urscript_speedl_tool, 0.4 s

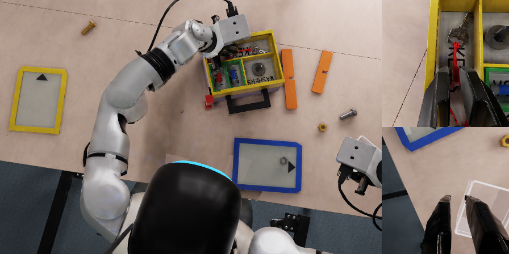R 329 821 62, -24 97 11, 45 1 89, 15. L 98 855 340, 62 76 17, 23 3 -97, 10. Camera 920, 0 98 18, 100 0 0

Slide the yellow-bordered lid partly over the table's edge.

speedl(in_tool([0.000, 0.000, 0.000, 0.00, 0.00, 0.00]), a=5) # right
rq_move(208) # right
speedl(in_tool([-0.053, -0.022, -0.109, 0.14, -0.05, -0.36]), a=5) # left
rq_move(220) # left
